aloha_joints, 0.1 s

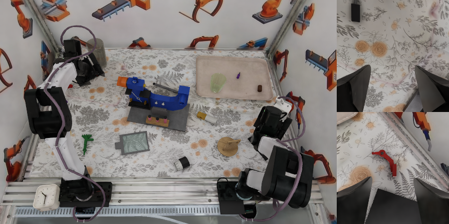R joints -18 71 17 23 25 3, 265 -465 64, 60 -64 -49, -65 -74 18, 67. L joints 4 113 87 -30 4 -24, 485 317 105, 58 -4 -81, 39 -87 32, 71. Camera -172 7 954, 49 -2 -87, -1 -100 2
[0.075, 1.964, 1.527, -0.518, 0.077, -0.424, 0.74, -0.315, 1.240, 0.289, 0.394, 0.429, 0.060, 0.71]

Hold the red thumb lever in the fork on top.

[0.088, 2.009, 1.463, -0.277, -0.049, -0.235, 0.75, -0.305, 1.247, 0.257, 0.416, 0.457, 0.064, 0.70]
